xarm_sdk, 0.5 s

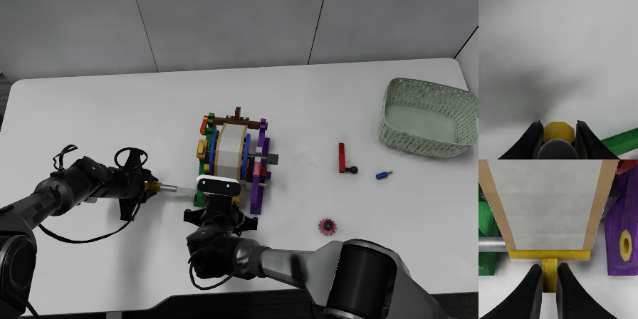R 289 46 55, 61 -10 -79, -17 -99 0, 9. L 345 209 52, 30 -32 -90, 92 -16 36, 20. Camera 14 11 861, 43 0 -90, -4 -100 -2
right.set_servo_cartesian([289.4, 45.6, 54.9, -179.8, -38.0, -10.0])
right.set_gripper_position(77)
left.set_servo_cartesian([345.0, 208.7, 52.3, 158.3, 14.3, 74.6])
left.set_gripper_position(169)

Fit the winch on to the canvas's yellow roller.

right.set_servo_cartesian([289.5, 45.7, 55.0, -179.7, -38.0, -10.1])
right.set_gripper_position(0)
left.set_servo_cartesian([342.9, 195.5, 51.6, 158.2, 13.9, 74.3])
left.set_gripper_position(0)
